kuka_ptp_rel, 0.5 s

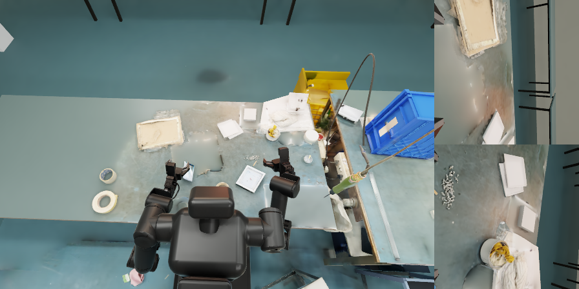R joints 0 -11 -15 -133 21 72 52, 460 -331 171, 78 21 -59, 26 -96 0, 107. L joints 25 14 -1 -137 13 35 5, 423 215 144, 94 -11 -33, -12 -99 -1, 98. Camera -120 -34 1335, 49 2 -87, 4 -100 0

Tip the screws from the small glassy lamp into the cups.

L: PTP_REL {A1 3.76, A2 1.98, A3 -4.22, A4 -0.62, A5 3.41, A6 1.91, A7 9.52}
L: GRIP(86.4)
